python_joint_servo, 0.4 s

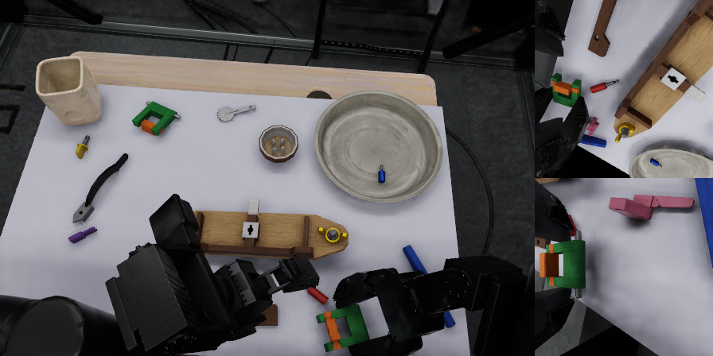R joints -72 -70 94 -145 152 -43 -43, 226 -96 56, -16 46 -87, -95 -31 1, 55. L joints -50 56 -76 -157 149 -38 68, 245 0 138, 14 -50 -85, 53 -69 49, 75. Camera 155 21 759, 41 3 -91, 7 -100 0
right.servo_j([-1.256, -1.218, 1.633, -2.533, 2.653, -0.748, -0.742])
right.gripper.move(0.055)
left.servo_j([-0.866, 0.978, -1.330, -2.742, 2.609, -0.657, 1.184])
left.gripper.move(0.075)

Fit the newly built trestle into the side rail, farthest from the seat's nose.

right.servo_j([-1.305, -1.176, 1.582, -2.515, 2.574, -0.786, -0.782])
right.gripper.move(0.013)
left.servo_j([-0.867, 1.024, -1.351, -2.748, 2.557, -0.578, 1.138])
left.gripper.move(0.076)
